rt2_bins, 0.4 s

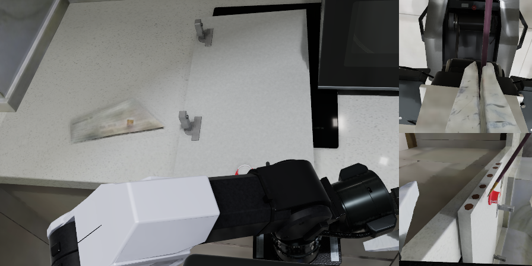R 233 -88 57, -20 92 -35, 9 37 93, 100. L 173 10 99, 12 -1 -99, 4 -100 2, 4. Camera -13 12 696, 54 24 -81, 14 -97 -19

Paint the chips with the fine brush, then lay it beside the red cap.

0 128 128 128 128 128 128 0 126 117 111 128 116 129 255
